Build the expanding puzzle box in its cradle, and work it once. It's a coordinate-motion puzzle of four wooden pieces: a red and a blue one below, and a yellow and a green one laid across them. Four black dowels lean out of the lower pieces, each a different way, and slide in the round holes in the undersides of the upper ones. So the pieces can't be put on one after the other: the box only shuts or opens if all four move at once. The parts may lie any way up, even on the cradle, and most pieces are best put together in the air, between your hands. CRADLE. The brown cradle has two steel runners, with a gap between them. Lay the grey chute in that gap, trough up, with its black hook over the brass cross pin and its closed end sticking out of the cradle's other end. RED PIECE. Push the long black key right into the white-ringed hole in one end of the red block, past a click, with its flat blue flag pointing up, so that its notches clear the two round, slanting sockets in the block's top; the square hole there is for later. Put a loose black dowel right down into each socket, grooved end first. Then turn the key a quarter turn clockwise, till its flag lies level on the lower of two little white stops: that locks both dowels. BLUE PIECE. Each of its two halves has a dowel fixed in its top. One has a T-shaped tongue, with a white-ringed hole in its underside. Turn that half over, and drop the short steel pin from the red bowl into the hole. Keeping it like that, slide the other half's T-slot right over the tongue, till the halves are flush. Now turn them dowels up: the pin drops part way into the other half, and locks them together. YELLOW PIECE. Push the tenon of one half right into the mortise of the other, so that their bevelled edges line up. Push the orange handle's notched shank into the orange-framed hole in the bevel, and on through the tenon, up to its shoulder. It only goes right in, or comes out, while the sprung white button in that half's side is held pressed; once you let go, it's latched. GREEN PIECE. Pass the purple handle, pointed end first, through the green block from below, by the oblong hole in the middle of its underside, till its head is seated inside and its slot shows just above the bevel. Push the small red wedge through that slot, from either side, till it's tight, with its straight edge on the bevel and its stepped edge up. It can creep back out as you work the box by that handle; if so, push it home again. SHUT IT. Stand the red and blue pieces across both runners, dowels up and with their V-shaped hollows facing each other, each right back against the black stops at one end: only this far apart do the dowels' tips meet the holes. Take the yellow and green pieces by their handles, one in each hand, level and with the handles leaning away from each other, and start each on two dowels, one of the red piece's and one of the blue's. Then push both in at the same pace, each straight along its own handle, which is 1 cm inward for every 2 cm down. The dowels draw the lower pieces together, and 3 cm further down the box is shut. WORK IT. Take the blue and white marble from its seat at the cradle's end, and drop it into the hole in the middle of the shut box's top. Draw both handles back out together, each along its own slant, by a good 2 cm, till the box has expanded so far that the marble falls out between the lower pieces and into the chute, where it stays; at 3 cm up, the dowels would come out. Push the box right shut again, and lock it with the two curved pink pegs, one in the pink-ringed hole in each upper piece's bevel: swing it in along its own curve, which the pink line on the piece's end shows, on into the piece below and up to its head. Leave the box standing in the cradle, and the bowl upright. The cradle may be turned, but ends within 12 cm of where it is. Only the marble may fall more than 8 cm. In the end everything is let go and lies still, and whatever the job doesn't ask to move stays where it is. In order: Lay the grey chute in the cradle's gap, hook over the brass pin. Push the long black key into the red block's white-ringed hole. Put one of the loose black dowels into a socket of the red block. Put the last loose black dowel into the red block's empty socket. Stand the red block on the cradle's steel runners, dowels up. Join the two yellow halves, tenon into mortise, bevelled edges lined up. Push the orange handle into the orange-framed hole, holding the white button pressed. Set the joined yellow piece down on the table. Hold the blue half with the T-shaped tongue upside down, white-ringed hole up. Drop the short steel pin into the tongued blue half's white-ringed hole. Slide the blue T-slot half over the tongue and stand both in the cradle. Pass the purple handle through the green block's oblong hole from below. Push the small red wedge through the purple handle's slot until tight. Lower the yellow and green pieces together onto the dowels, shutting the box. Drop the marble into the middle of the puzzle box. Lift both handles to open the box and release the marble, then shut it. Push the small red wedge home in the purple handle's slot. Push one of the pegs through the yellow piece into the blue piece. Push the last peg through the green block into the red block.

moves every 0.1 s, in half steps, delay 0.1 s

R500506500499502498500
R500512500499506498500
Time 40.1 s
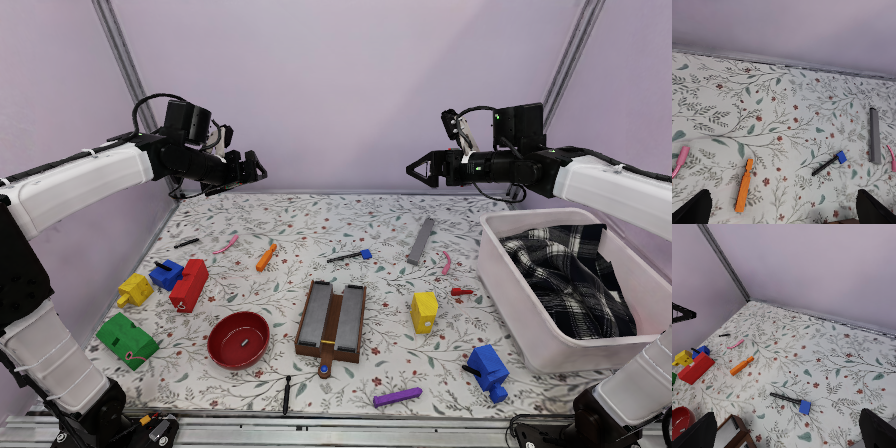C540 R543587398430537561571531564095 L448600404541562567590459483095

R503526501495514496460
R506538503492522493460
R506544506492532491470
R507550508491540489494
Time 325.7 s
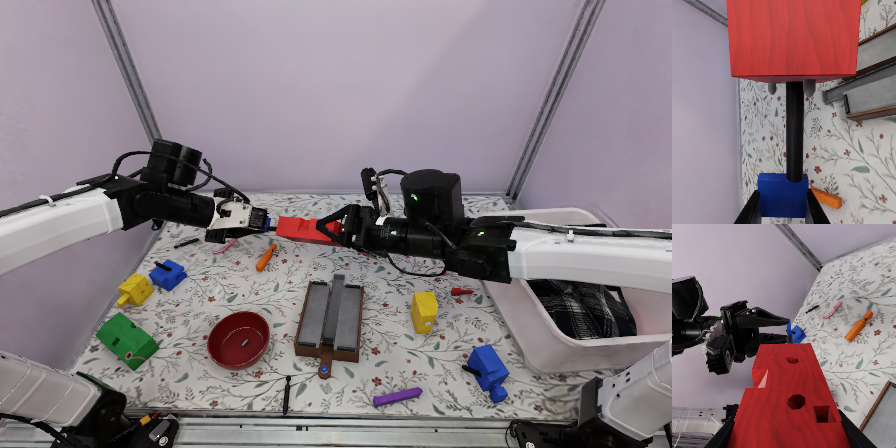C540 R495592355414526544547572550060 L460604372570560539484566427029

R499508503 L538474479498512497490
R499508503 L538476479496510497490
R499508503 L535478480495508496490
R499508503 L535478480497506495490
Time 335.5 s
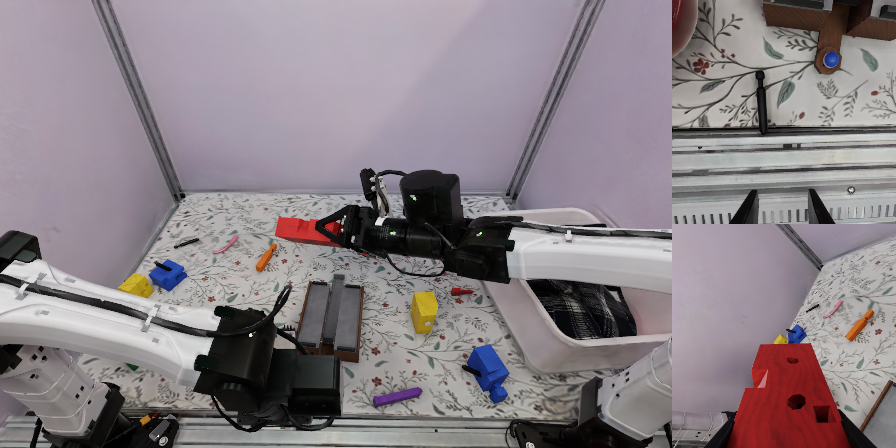C540 R495592355414526544547573550060 L479642299509597524600491499033

L477534515505496513500
L477530515506498515500
L477526515506498515500
L477522515506498515500
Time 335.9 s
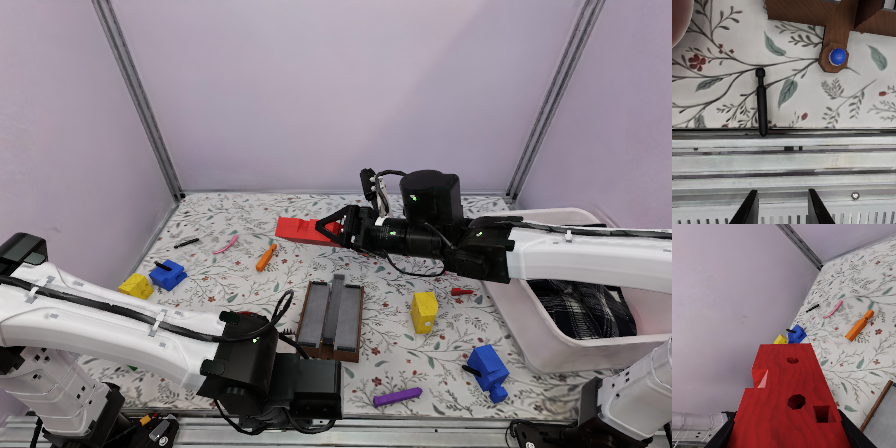C540 R495592355414526544547573550060 L479644298508597524600491500033

L477520515506498515500
L477520515506498515500
L475520516506498515500
L475520516506498515500
L475520516506498515500
L473520517506498515500
L473520517507498517500
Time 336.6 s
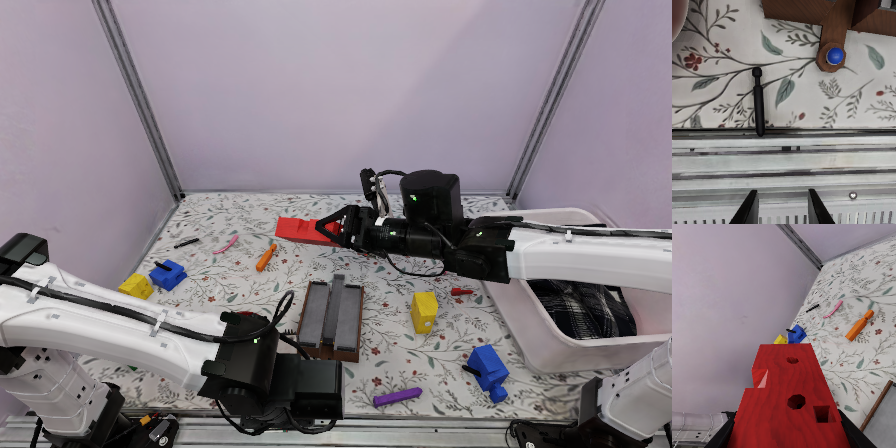C540 R495592355414526544547573550060 L480644298509597524600491500033

L477516515506498515500
L481512515507498512500
L481510515506498510500
L481510515506498510500
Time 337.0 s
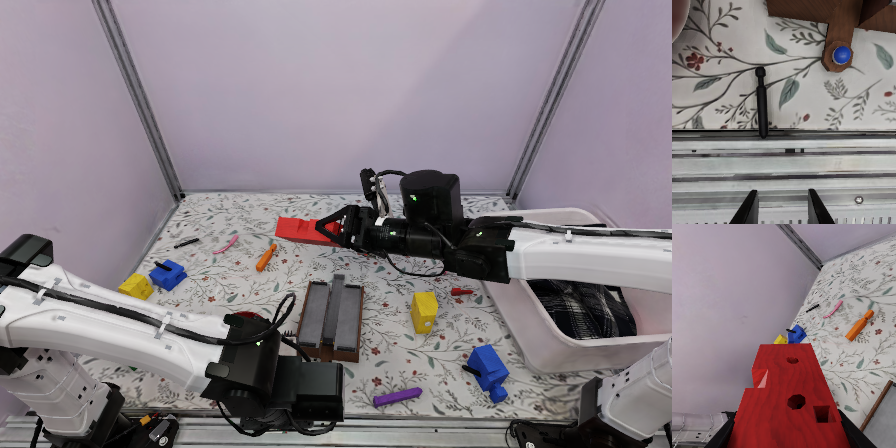C540 R495592355414526544547573550060 L479645299507597524600493501033

L481510515506498510500
L481510515506498510500
L481508515506498510500
L481510515506498510500
L483508514506498510500
L483508514506500510500
L482508512506500510500
L483506514506500510500
L483506514506500510500
L482506512506500510500
L482506512506500510500
L484506512506500510500
L482508512506498510500
L481508515506498510500
L481508515506498510500
L481508515506498510500
L481508515506498510500
L482508512506498510500
L482508512506498510500
L482508512506498510500
L482508512506498510500
L482506512506498510500
L484506512505498509500
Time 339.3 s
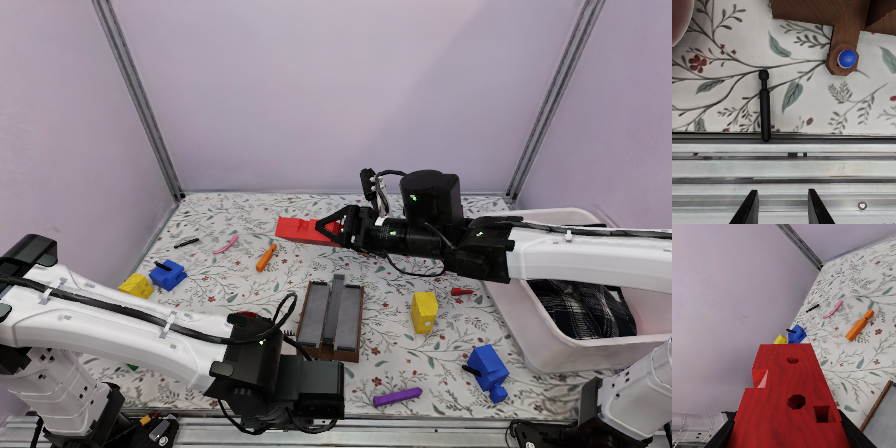C540 R495592355414526544547573550060 L478646299505597524600494501033

L486504512507498508500
L486502512506498506500
L486502512506498506500
L486502512506500506500
L488502511506500506500
L488502511506500506500
L488502511506500506500
L488502511506500506500
L488502511504500507500
L488502511504500507500
L487502510504500507500
L489502509506500506500
L489502509506500506500
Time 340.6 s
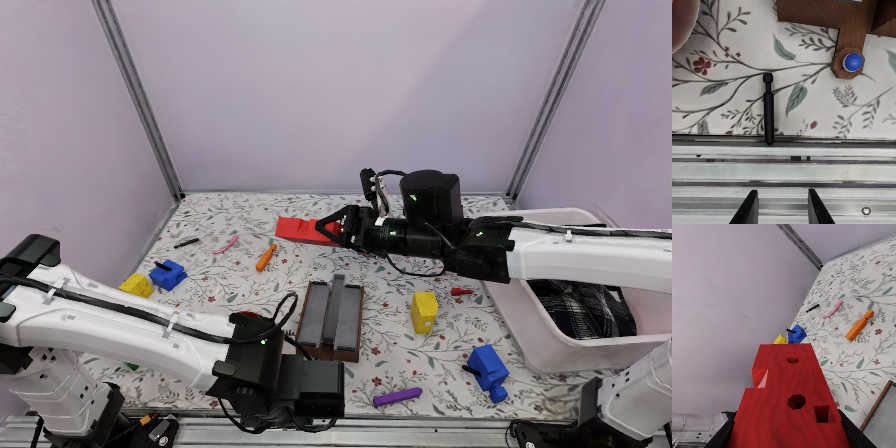C540 R495592355414526544547573550060 L478647300504597525600495502033

L489502509504500507500
L489502509506500506500
L489502509504500507500
L489502509504500507500
L489502509504500507500
L487506510506500506500
L486510512505500504500
L483522519505500504500
L483532523
L491540525
L500542525
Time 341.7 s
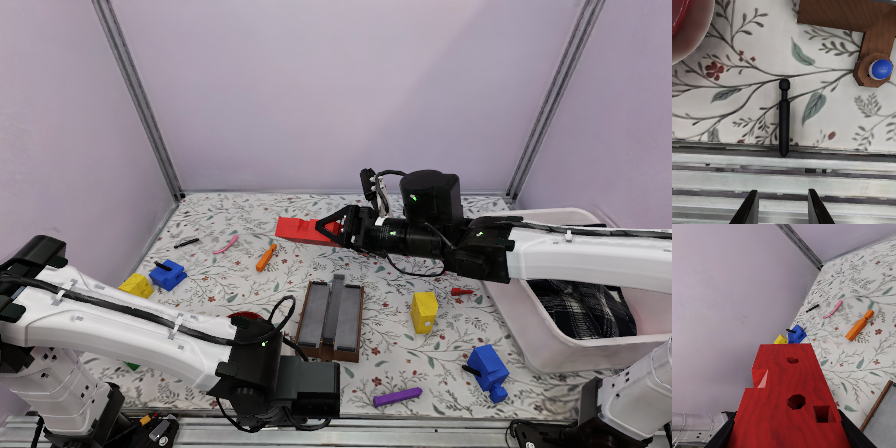C540 R495592355414526544547573550060 L474650302500597525600499504033

L505536520
L508532518
L511526515503504496500
L511524515
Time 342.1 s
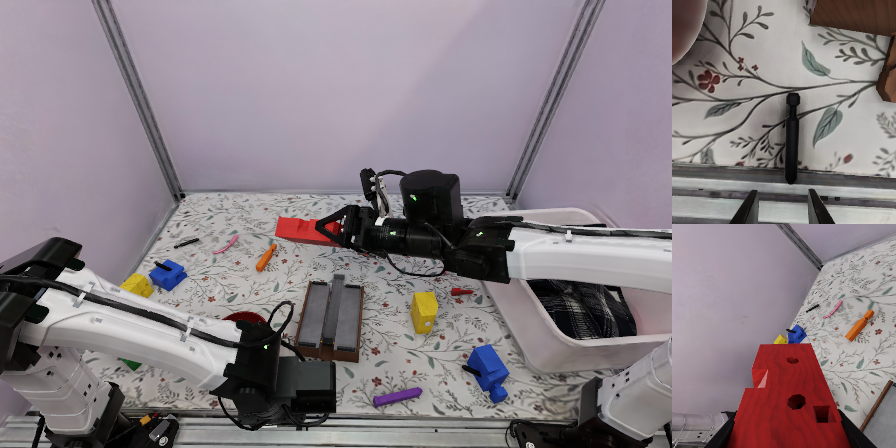C540 R495592355414526544547573550060 L473656304500597525600498504033

L510522513
L506516510
L505516509
L505516509
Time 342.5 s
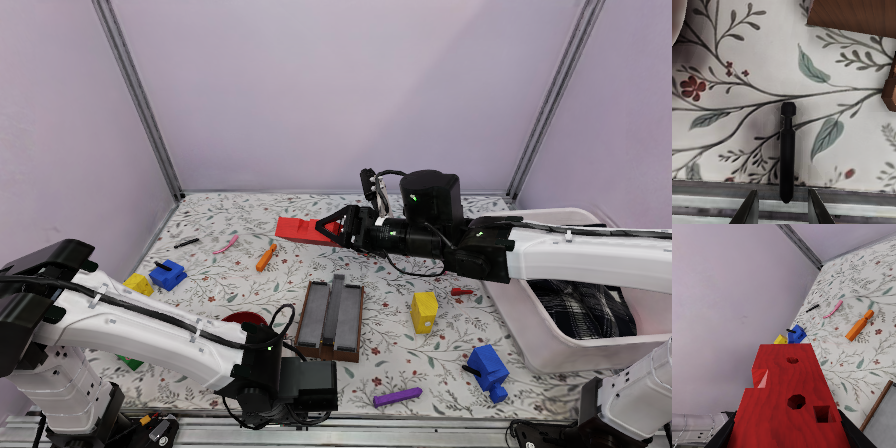C540 R495592355414526544547573550060 L474659305501597525600498504033

L502516508
L502514508
L502510508
L502508508
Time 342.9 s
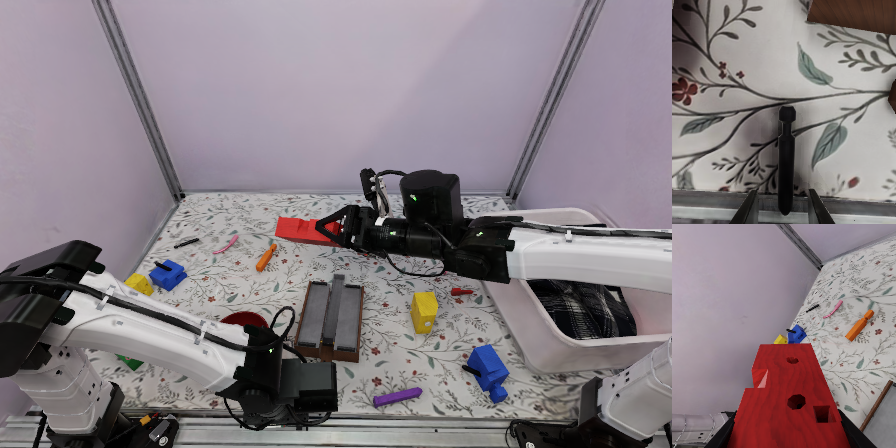C540 R495592355414526544547573550060 L474661305502597525600497504033

L502506508
L501504506
L501504506
L500504504
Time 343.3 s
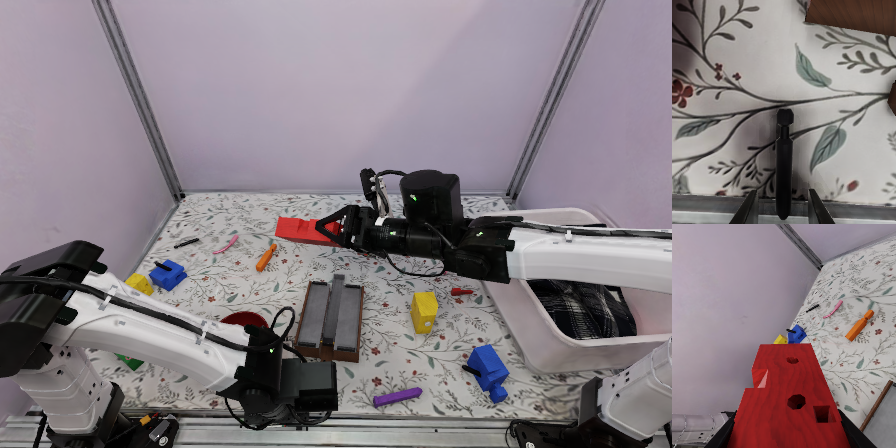C540 R495592355414526544547573550060 L475661306502597525600497504033

L500504504
L500502504
L500502504
L500502504
L500502504
L500502504
L500502504
L500502504
L500502504
hold
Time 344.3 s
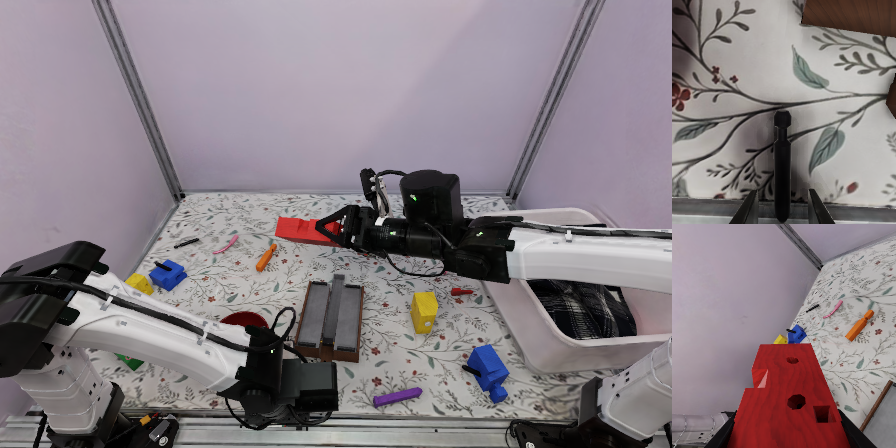C540 R495592355414526544547573550060 L475661306502597526600497503033

hold
L499502503503500501468
L498502501501500502468
L498500501500500500483
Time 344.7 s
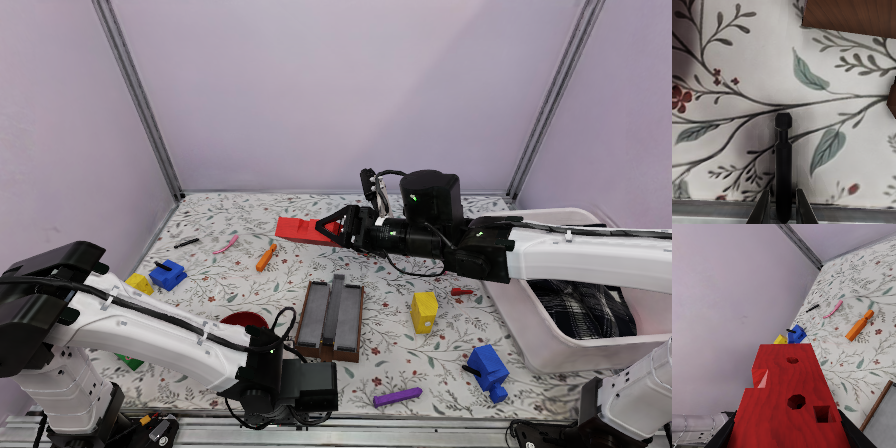C540 R495592355414526544547573550060 L474661306501596526600498502013

L500500500500500500493
L502500499500500500493
L502500499500500500493
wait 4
L502494499
L502486499
L503468496
L503448494
R499502498502498499490 L504420495498500497493
R501502497503496498490 L508394498498500492493
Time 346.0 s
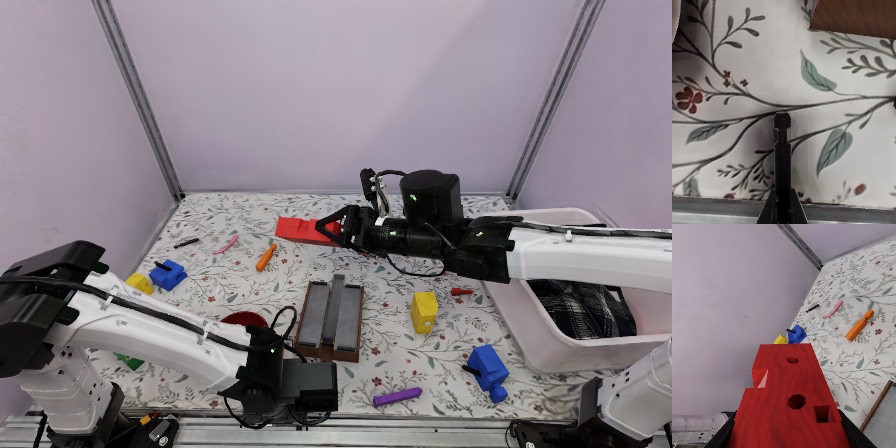C540 R495592355414526544547573550060 L473660306499596526600500502009

R501504497505496497490 L506398499497500490493
R501506493511492496490 L501394497493502488493
R500510488515488494490 L494396497489502488493
R501512486517486493490 L493406495487504489493
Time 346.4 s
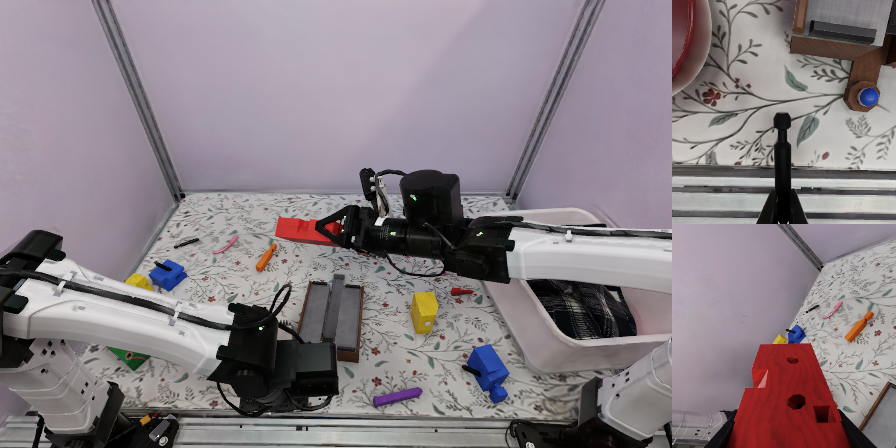C540 R495592355414526544548571552060 L475648307504596526600496502009

R504516482523480492490 L498396492482506480493
R502516476529476491490 L499394489476510474493
R503510477527476492490 L499406489476510477493
R503508477533474493490 L503398489472512470492
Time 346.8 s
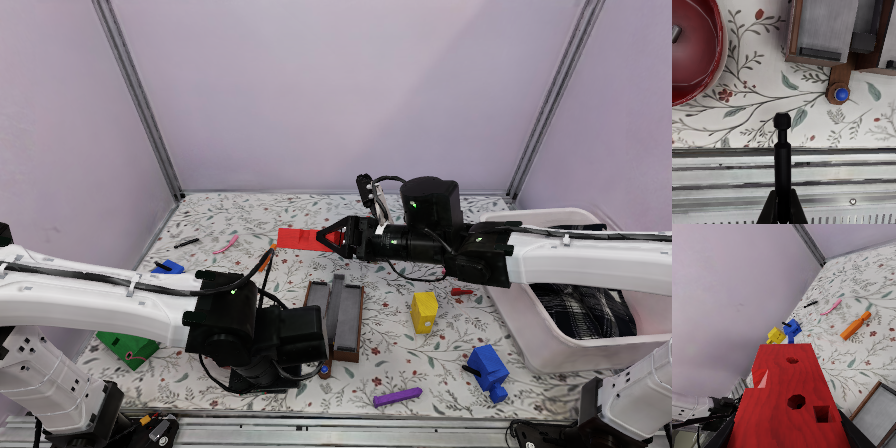C540 R495596353413528540548563561060 L475636308511597521599488502009

R504508475537470493490 L505394484469516465493
R505508476533474493490 L505410484472514470493
R504510475536472494490 L505400481471516464493
R505508472538470495490 L508394477469518460493
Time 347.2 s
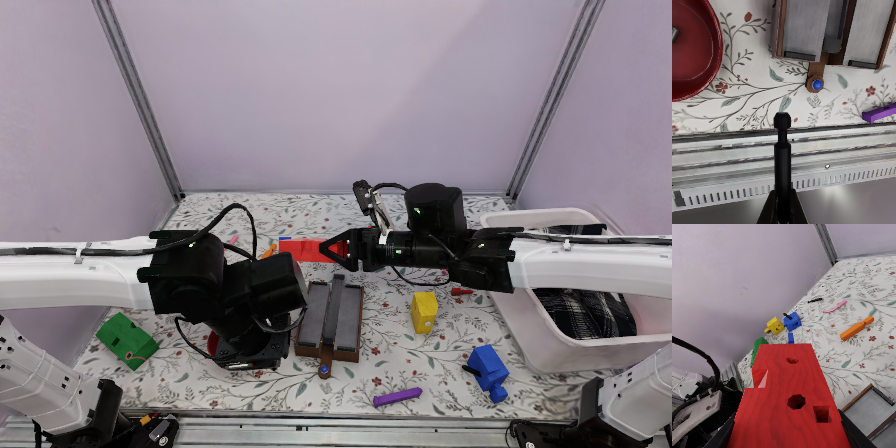C540 R495598351410528534544552573060 L474625309523597510597477501009

R505506476532472496490 L507408480472516465493
R508508473537470496490 L507396480471518461493
R507508471539468496490 L509390475469520460493
R507510471533472498490 L507402476472518463493
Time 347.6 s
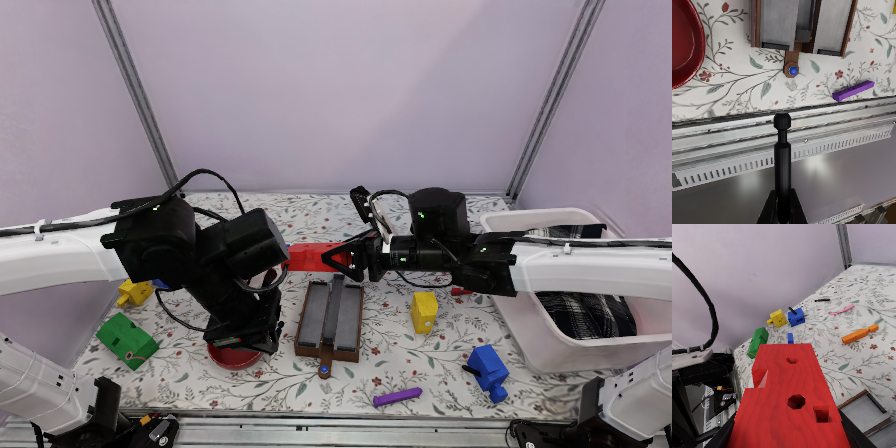C540 R496599348408527529538541583060 L474616310534594500594466501009

R507512471535472497490 L507394476470520459493
R507510468537470497490 L504388470468522456493
R508508473534472499490 L505396472473520460493
R511510471537470500490 L507388471473520456493
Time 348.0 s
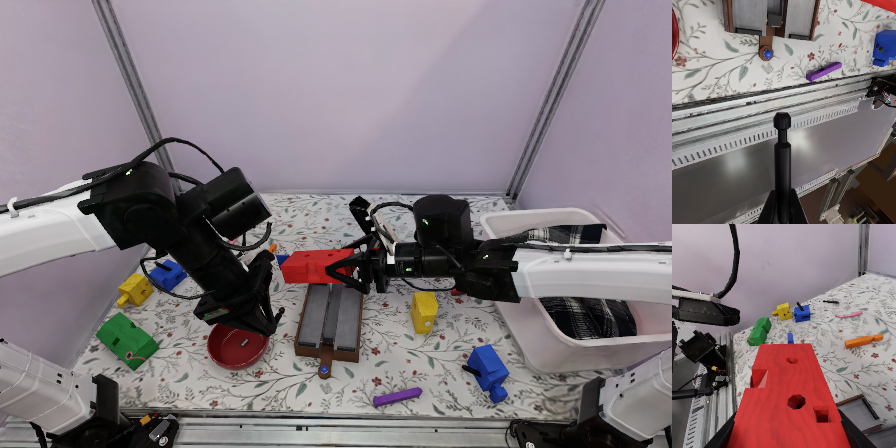C540 R497602345406527522528525593060 L474603312548586486588452503009

R512510468539468501490 L505384468470522455493
R511510471535472501490 L504394470473520460493
R511510466538470502490 L505388472471520457493
R512510464542468502490 L507390467466524455493
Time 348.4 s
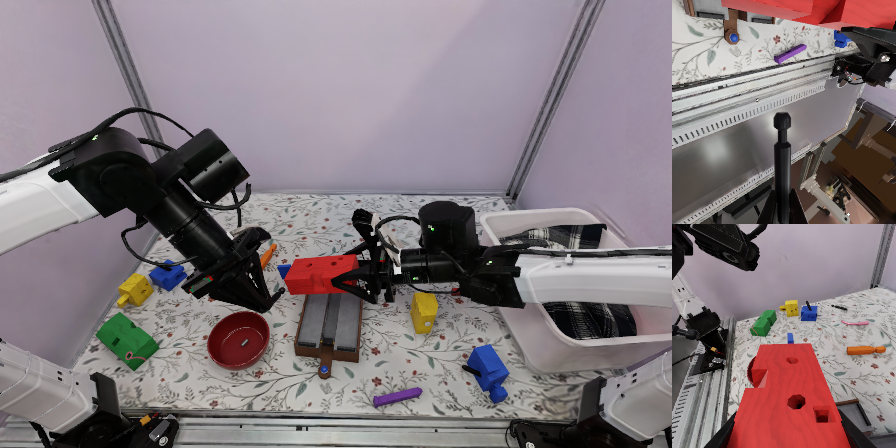C540 R499604341405526515518510598060 L474591312560576476579439505009

R518516458547464501490 L505408472465522453492
R519518455549462502490 L505424472467522454493
R520518454550462504490 L504472466473522460493
R520518454550462504490 L505510468477520467492
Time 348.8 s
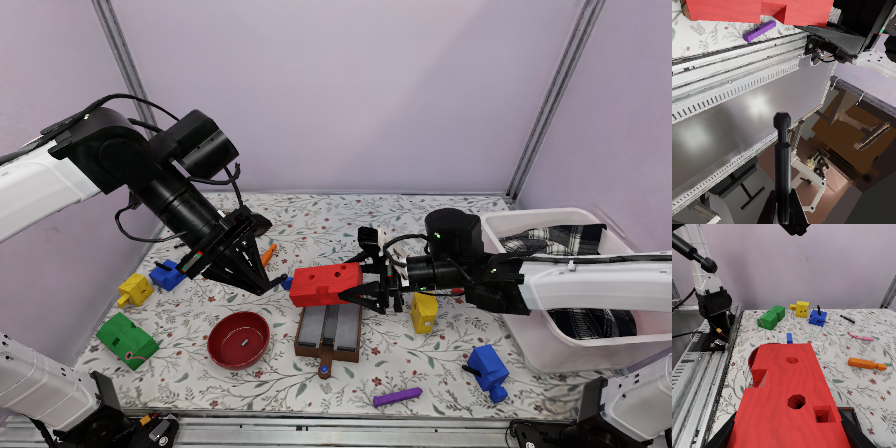C540 R501607337403525507505490599060 L475583313569563464570429510009

R519514460544466505490 L507542476483514473493
R515508466535470506490 L513536486493510472493
R511506471528476505490 L516520491500508470493
R508506477518482504490 L515492494502508471493
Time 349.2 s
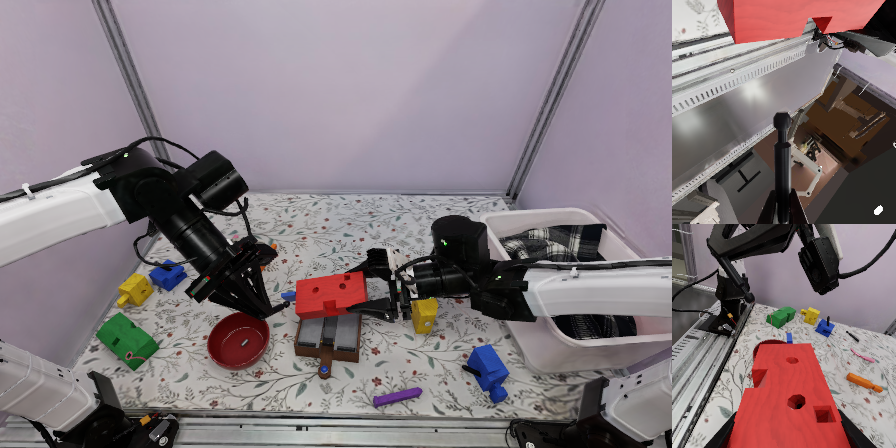C540 R503609333403523500493471596060 L474596311568558455569430515009

R509508479513484502490 L518486499503508473493
R508510482508486502490 L519484501502508476493
R508512482505488502490 L516494500499508478493
R509512483505488502490 L515496498496506481492
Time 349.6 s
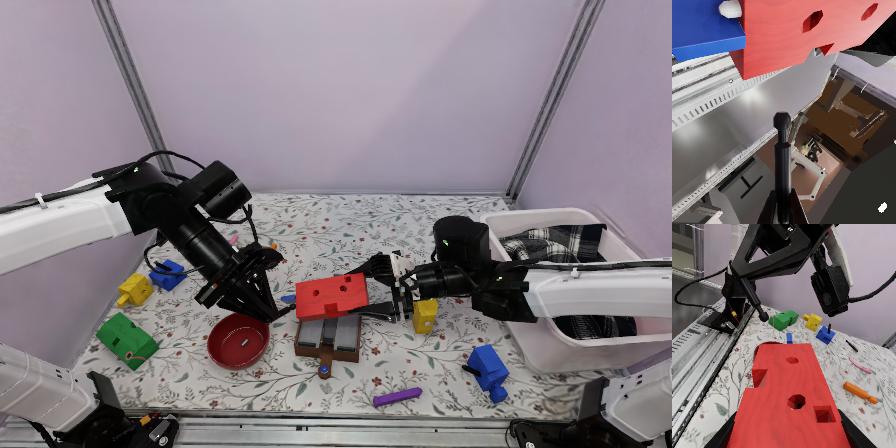C540 R503608331403522497489464593060 L476599313570556456566426512009

R507512484503490501490 L514490497495506482493
R506510485501490502490 L514486497495506482493
R507510487500492500490 L515482498495506482493
R507510487500492500490 L516484500496506484493
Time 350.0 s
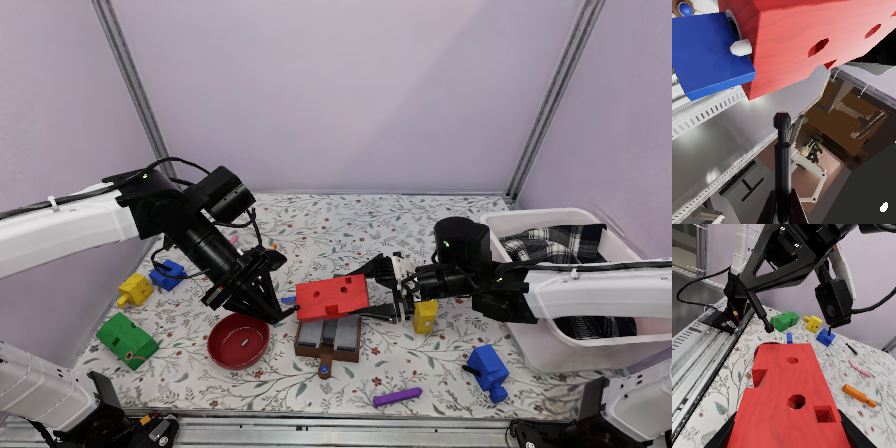C540 R504608331402521496488462592060 L477602314571556457566425512009

R507512487497492499490 L516484500494506485493
R507512487497494499490 L515482498494506485493
R507512487497494499490 L512480498496506484493
R507512487497494499490 L511476496497506483493
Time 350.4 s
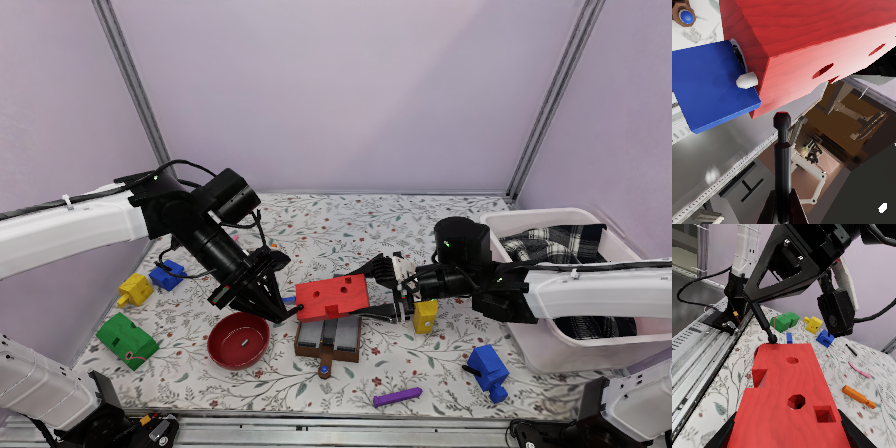C540 R504608331402521496488462592060 L478603315571556457566426512009

R508512489497494499490 L509474492497506483492
R506510490497494499490 L509472491496506484493
R505510488497494499490 L509474491496506484493
R506510490497494499490 L508474489494506485493
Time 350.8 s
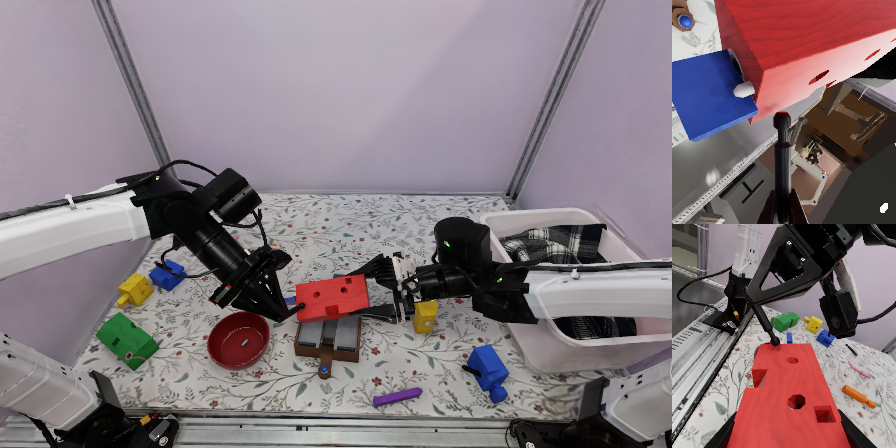C540 R504609331402521496488462592060 L479604316571556457566425512009

R506510490497494499490 L508474489494506485493
R506510490497494499490 L508474489494506485493
R506510490497494499490 L506474490494506485493
R506510490497494499490 L506472490494506485493
R506510490497494499490 L506472490494506485493
R504508491 L507472487494506485493
R502504495 L507472487494506485493
R500502496 L507472487494506485493
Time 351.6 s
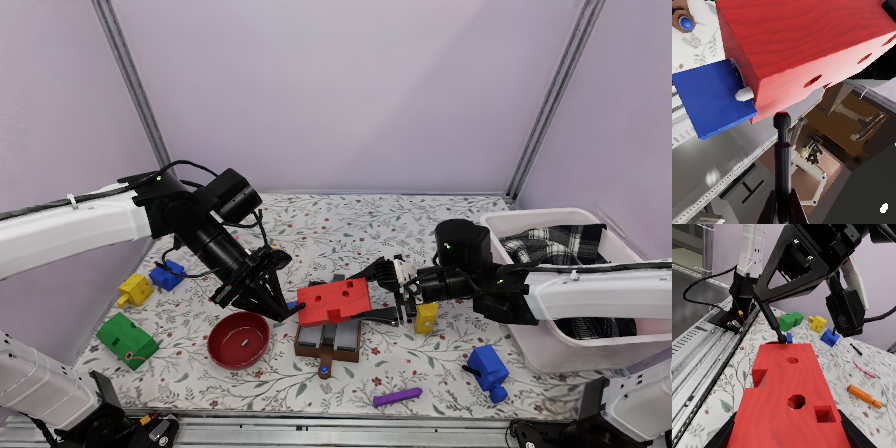C540 R504610330403522494486463592060 L479604316571556457566425512009

L507470487494506485493
L507472487494506485492
L507472487494506485493
L507472487494506485493
L507472487494506485493
L507472487494506485493
L507472487496506484493
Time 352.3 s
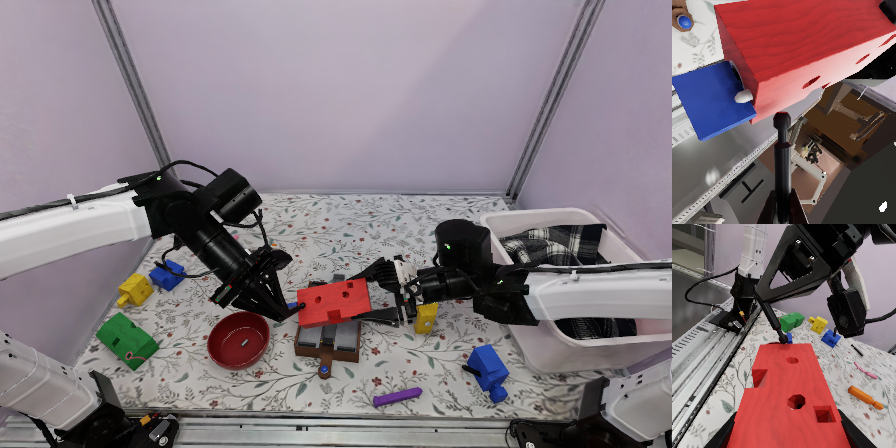C540 R504610330403522493485463592060 L479603316571555456565425512009

L504476491498506488493
L503482494499504489493
L502486495499502494493
L500486496
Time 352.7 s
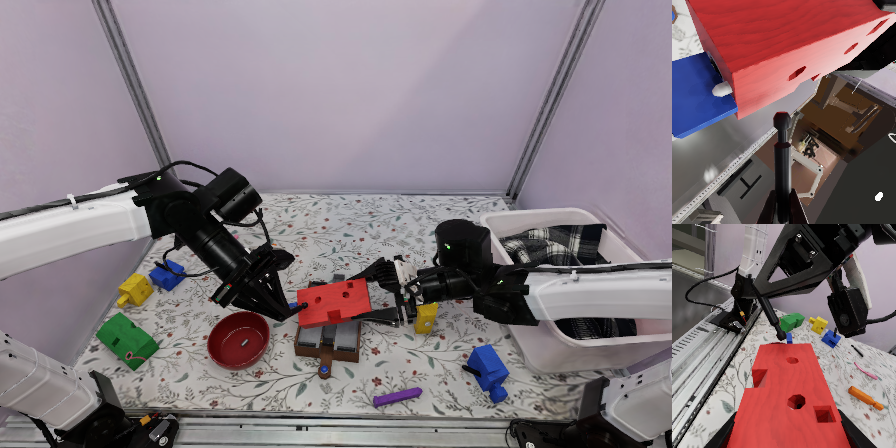C540 R504610329403521493485463592060 L479602315573551454562423512009

L500488496
L500488496
L500488496
L500488496
L500488496
L500488496
L499490498
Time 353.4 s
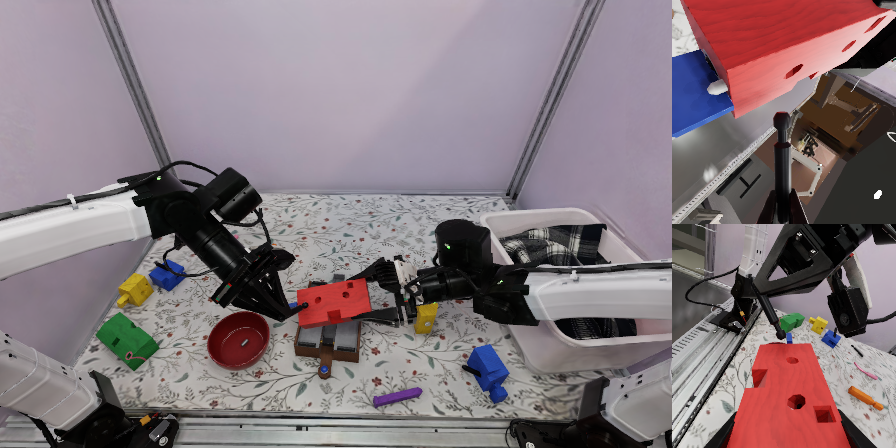C540 R504610329403521493485463592060 L479602315573551454562422512009

L499492498
L499492498
L499492498
L499492498
L499492498
L499492498
L499492498
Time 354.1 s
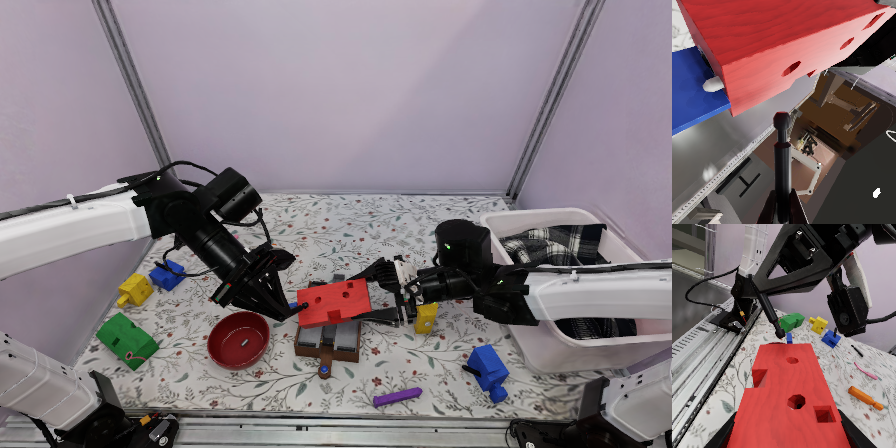C540 R504610329403521493485463592060 L479601315573550453561422512009

L500496500
hold
hold
hold
R501500502
R501498502
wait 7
L502500503
L506502506
L507504508499502498493
L511506512
L515508515
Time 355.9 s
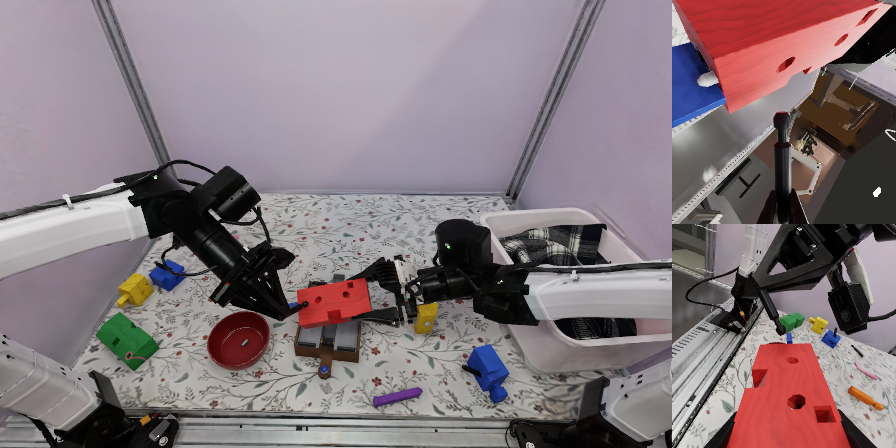C540 R504610329403521493485463592060 L480601315573550454561421512009

L515508515499504498493
L515508515
L514506513
L513508511502504499493
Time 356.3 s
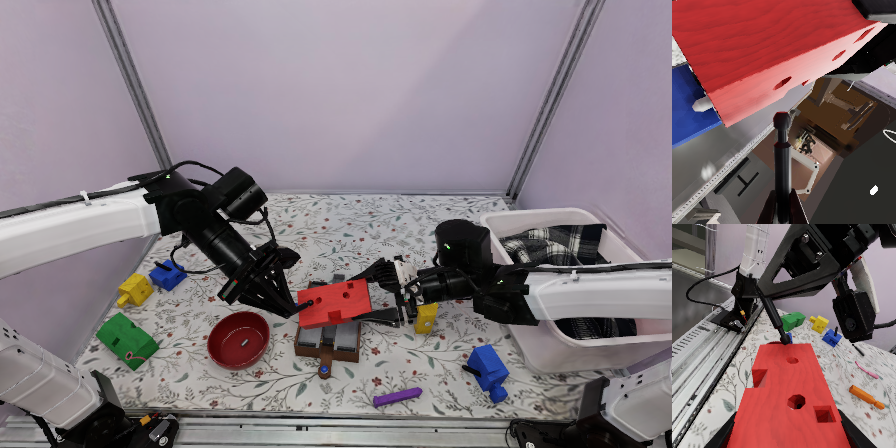C540 R504610329403522493485463592060 L481602317573549452561422513009

R500496500 L510506510
R500496500 L509504509
R500496500 L505504504
R500496500 L504502503
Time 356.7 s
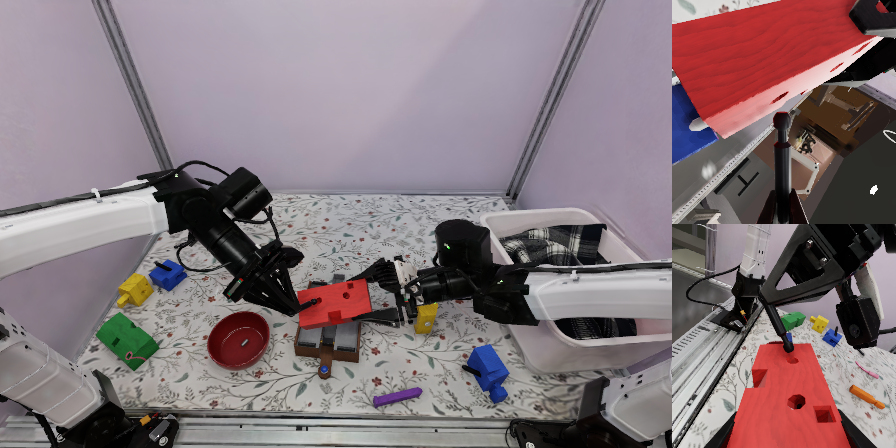C540 R505610329403522493485464592060 L483602318573549452561422513009

R500496500 L504502503
R500496500 L504502503
R500496500 L504502503
R500496500 L504502503
L504502503
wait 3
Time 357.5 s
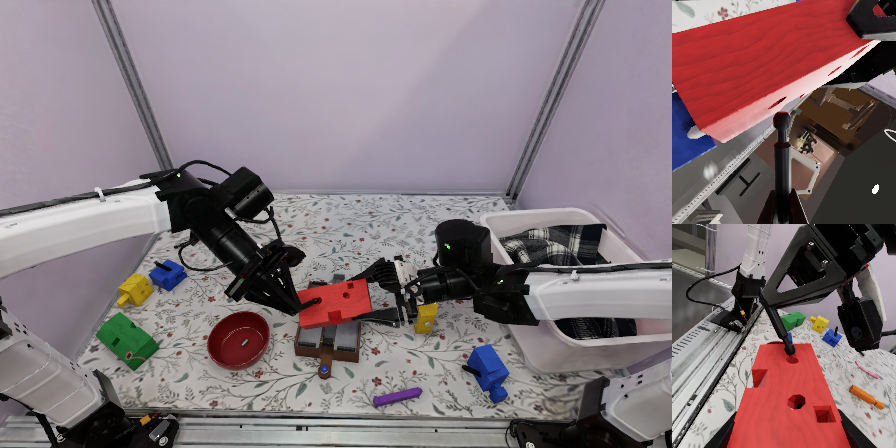C540 R505610329403522493485463592060 L483603318573549452561421512009

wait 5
L500502496498502501493
L502504495
L502506495
L500508496500502500493
